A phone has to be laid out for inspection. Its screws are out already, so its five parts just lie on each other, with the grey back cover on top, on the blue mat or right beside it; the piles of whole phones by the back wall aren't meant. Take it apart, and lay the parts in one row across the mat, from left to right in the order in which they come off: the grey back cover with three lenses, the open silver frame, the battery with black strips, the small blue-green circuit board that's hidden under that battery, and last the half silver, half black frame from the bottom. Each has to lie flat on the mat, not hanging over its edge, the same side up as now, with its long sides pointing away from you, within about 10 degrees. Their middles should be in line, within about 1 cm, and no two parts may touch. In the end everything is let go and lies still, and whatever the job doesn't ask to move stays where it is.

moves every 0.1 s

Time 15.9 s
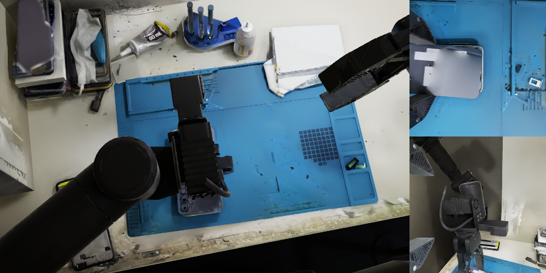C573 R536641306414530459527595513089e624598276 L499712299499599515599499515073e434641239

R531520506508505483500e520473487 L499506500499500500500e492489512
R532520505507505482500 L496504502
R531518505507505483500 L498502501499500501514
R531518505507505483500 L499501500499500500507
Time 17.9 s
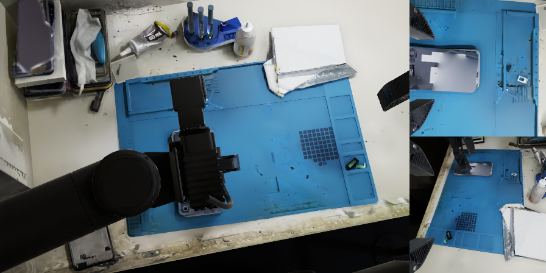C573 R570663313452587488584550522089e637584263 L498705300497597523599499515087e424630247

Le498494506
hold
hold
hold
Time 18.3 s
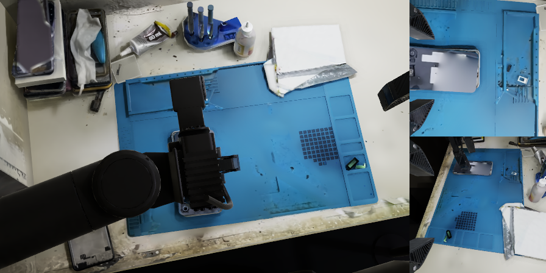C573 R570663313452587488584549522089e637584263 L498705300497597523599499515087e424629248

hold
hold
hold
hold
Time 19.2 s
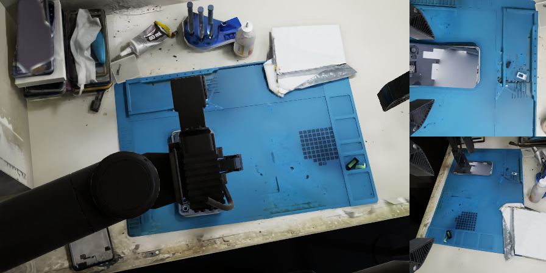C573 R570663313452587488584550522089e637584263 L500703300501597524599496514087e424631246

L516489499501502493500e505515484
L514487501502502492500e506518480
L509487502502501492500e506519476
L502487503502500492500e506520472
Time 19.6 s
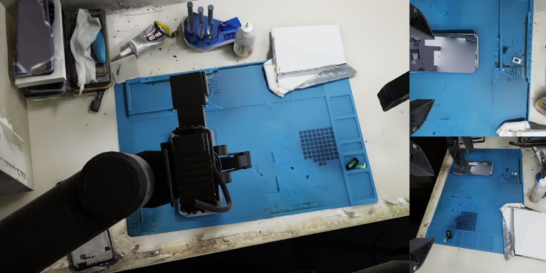C573 R570663313452587488584550522089e637584263 L504698300511596527598485510087e426638238

L494489503502499493500e507520469
L484493502503497495500e506519465
L474498501503495497500e506517462
L464502497502495499500e506515461
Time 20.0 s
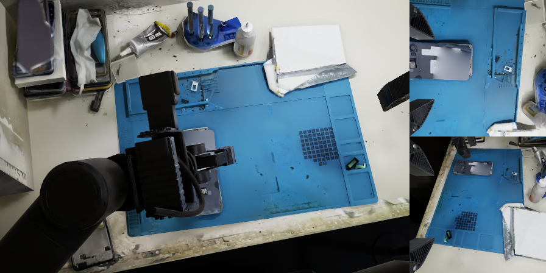C573 R570663313452587488584550522089e637584263 L497695301516593532597480513087e429645224

L455507494501494501500e506513460
L449511489500493503500e506510459
L444515483499493505500e505507460
L442517478498494506500e505505461
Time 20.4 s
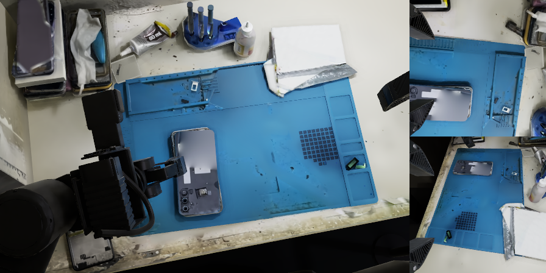C573 R570663313452587488584550522089e637584263 L476699296508594533597485520087e431649209

L442517475497494507500e504502463
L446516473496494508500e504500467
L451514472496495508500e503499471
L460511474497496506500e503498475
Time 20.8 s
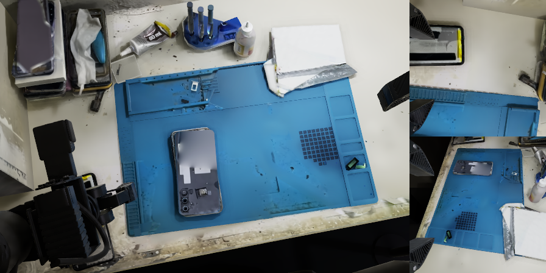C573 R570663313452587488584550522089e637584263 L455705286496596529596496527087e432649197

L470508479498497505500e502498481
L483505487498498503500e501499489
L493503494e501500496
L498501498
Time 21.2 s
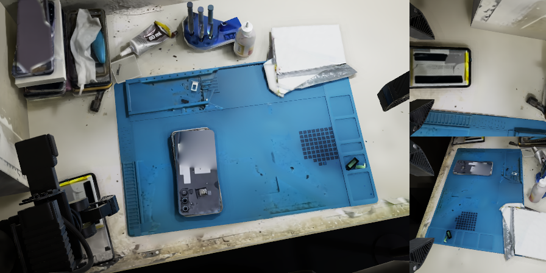C573 R570663313452587488584550522089e637584263 L449707282491596527596500529087e432648192

L500502499
L500501499
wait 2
L499506499498500499500e500501504
L498517500493500498500e500502515
L497524502490500497500e500503525
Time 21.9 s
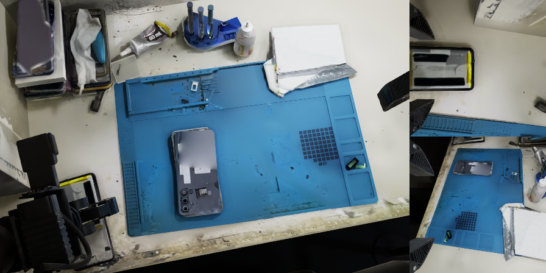C573 R570663313452587488584550522089e637584263 L449711281494598521596500529087e433649195

L498519504491500497500e500503523
L499508503496500499500e500501512
L500502502
hold
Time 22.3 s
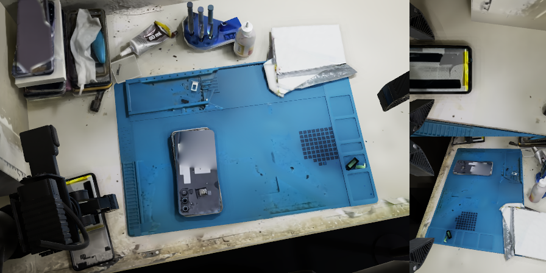C573 R570663313452587488584550522089e637584263 L448715282495599515596500529087e432649200

hold
hold
L500500500500500500479
L500500500500500500479
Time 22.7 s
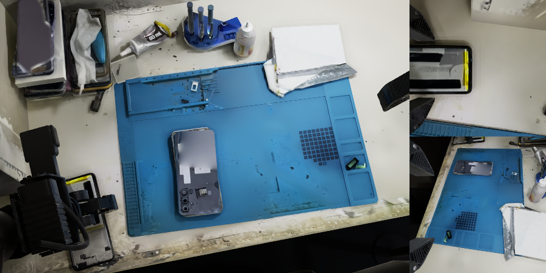C573 R570663313452587488584550522089e637584263 L448715282496599516596500529078e432649200

L500500500500500500483
L499500499500500500493
L499501499500500500495
L499501499500500500495
L499501499499500500495
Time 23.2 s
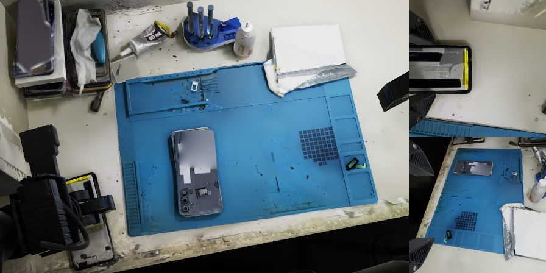C573 R570663313452587488584550522089e637584263 L449714282496599516596499529072e432649200

L500501499499500500505
hold
hold
hold
L501495501502501502500e501500496
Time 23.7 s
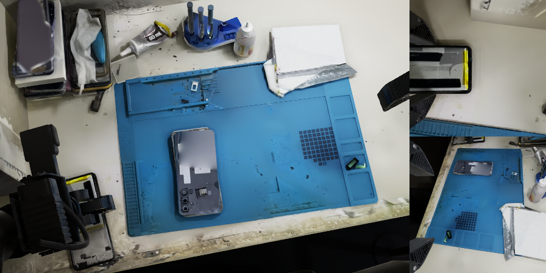C573 R570663313452587488584550522089e637584263 L449714282496599515596500529072e432649200

L503484503507501504500e504501489
L505479505508501504500e505501487
L505487503505500501500e503501493
L501495502
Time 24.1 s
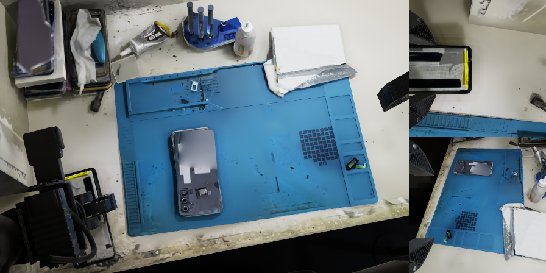C573 R570663313452587488584550522089e637584263 L449709283491597523596502528072e434650197

hold
L500498501
L501498501
L501498501
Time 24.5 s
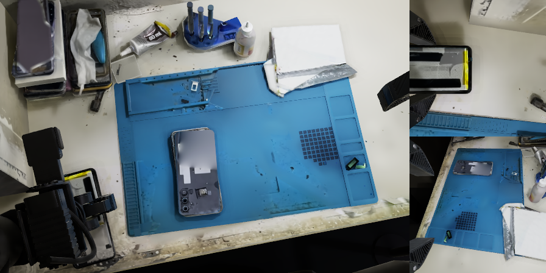C573 R570663313452587488584550522089e637584263 L449709283491597523596502528072e434650197

hold
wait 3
L503499503e500500503
L512498509501501499500e500501508
L525495516501502497500e499501516
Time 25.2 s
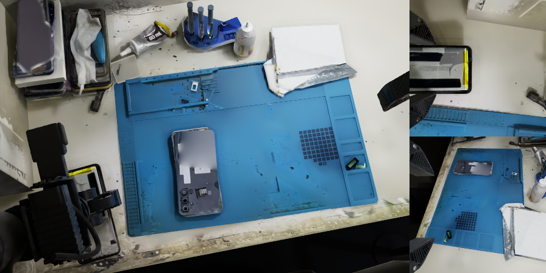C573 R570663313452587488584550522089e637584263 L453708285493597524596500528072e434650199

L537493522502503495500e499501523
L545490526502504494500e498500529
L550489525501505494500e498498534
L552489524501505496500e497496538
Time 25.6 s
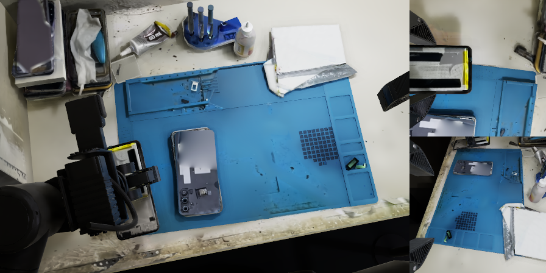C573 R570663313452587488584550522089e637584263 L471704295502596526597491524072e433649210

L552490520500505497500e497494539
L549492515499505499500e497492540
L541495511499505501500e497489540
L533498507498504503500e496487538
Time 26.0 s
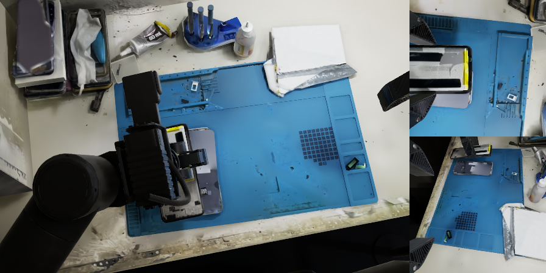C573 R570663313452587488584550522089e637584263 L490701301506597525598490519072e432646226

L524502504498503504500e496485536
L515505502498502506500e495484533
L506508501498501507500e496484529
L499508501498501508500e497485525
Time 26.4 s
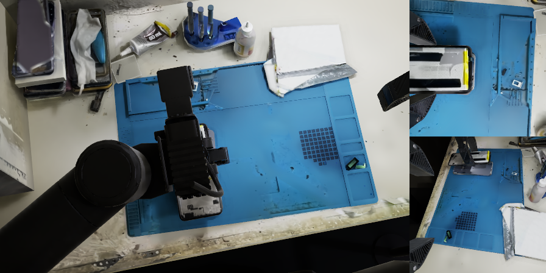C573 R570663313452587488584550522089e637584263 L496703302499598521598497517072e430640238

L495508501499500507500e497487520
L494506501500500506500e497490514
L495505501500500504500e498494508
L497502501e499497504
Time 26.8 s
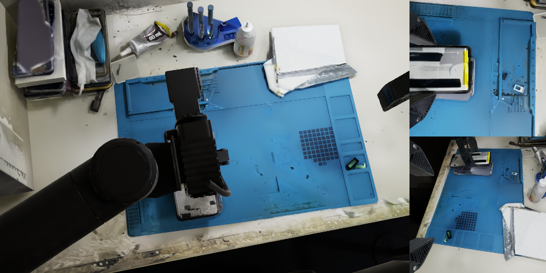C573 R570663313452587488584550522089e637584263 L495705302493598520598503517072e429637243

L498501501
hold
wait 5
R501506500501501497500 L510500502499500499500
R502512500501502494500 L521501504
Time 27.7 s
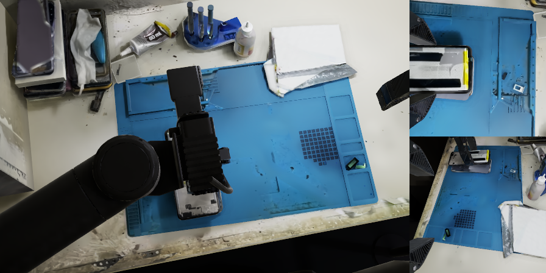C573 R570665313455588489586547522089e637584263 L497705302493598519598503518072e431636245

R502515498501502493500 L530500506499501499500
R503516498501501492500 L531500507e518490524
R502516498501501492500 L531500508499501499500e517487526
R501516498501501493500 L529499509500502499500
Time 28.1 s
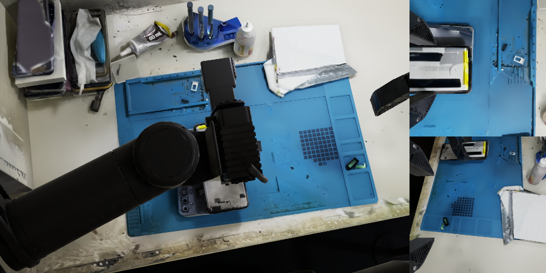C573 R572671314465593493591536520089e637585263 L509706305495598518599502517072e439634253

R501516497501501493500 L530500508
R501516497501501492500 L531501506499501499500
R501516497500501492500 L530504506498501499500e522486521
R501516497500501493500 L527507506498501499500e521483521
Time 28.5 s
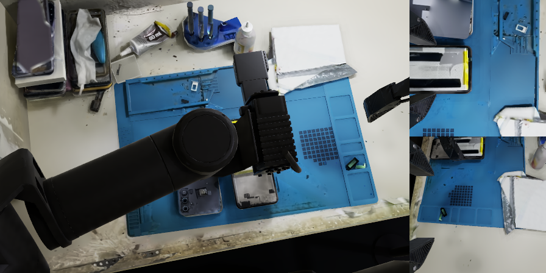C573 R573677314475597495595525519089e636587265 L521707308498599516599500515072e448632258

R501516498501502493500 L514513508
R502516498501502492500 L508520503
R502516497501501492500 L502516500
R501515497501501493500 L502509498e501494506
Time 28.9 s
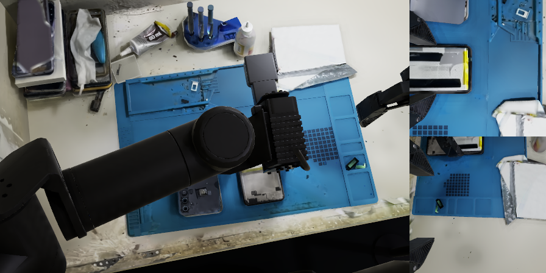C573 R574682314486599498598514517089e635589266 L524713309497599516599500515072e453630261

R501516497500501493500 L501503499e499491508
R501516497500501492500 L499501501
R502516498501501492500 L500500500500501500514
R502516498501501493500 L501500499499501499507
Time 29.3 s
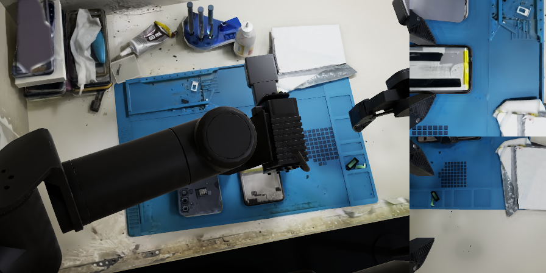C573 R575688314497600500599502515089e633591269 L525713309498599516599500514077e452628263

R501510497500501496500 L500491500500500500505
R499504497 L499483500
R500501498 L499478499e488487509
R500501498 L495481498502500499500e485485509
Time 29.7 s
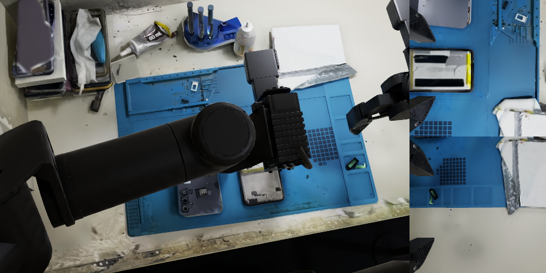C573 R575690314500600501599500514089e632593269 L524707309497599516599500516080e450626264

L492484500504501500500
L493491496503501500500
L494494496503500500500
L493497496e491492504
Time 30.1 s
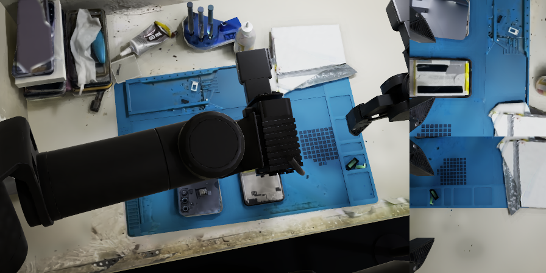C573 R575690314500600500599500515089e632593269 L520704308497598520599500516080e444623265

L495498495502500500500e492489505
L493496499503500501500
L494497497503501501500
L494497498
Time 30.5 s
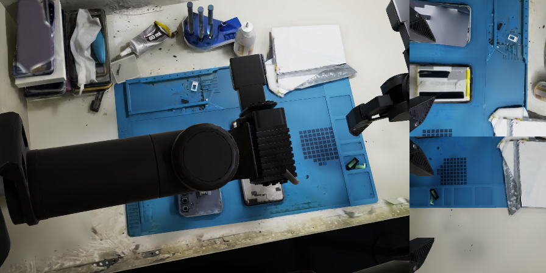C573 R575690314500600500599500514089e632593269 L518703307496597524599500516080e441621265

L498499497
Le499494504
Le500494504
hold
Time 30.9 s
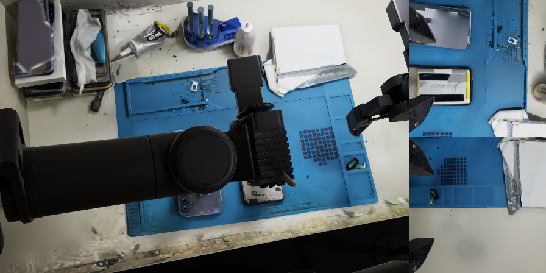C573 R575690314500600500599500514089e632593269 L517703307496597524599500516080e441619266

L502499499
L502499499
L502500499
hold
hold
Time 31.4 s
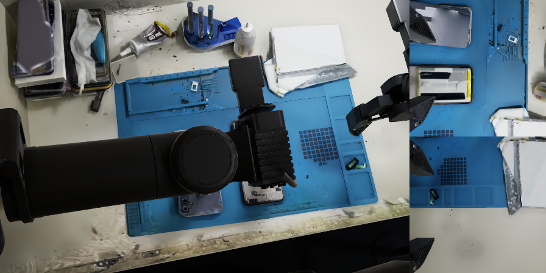C573 R575690314500600500599500514089e632593269 L518702307496597524599500516080e441619266

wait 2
L502499498500500499500e499503498
L509497492499502496500e498510493
L517494484498504493500e496519485
L520491480498504491500e494527477
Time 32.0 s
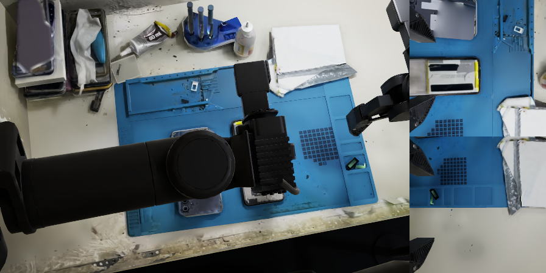C573 R575690314500600500599500514089e632593269 L522700303503597523599494511080e439625262

L518488480499504489500e492532469
L510487483500502488500e490535461
L498488488501500490500e489535454
L483491492503498493500e490533449
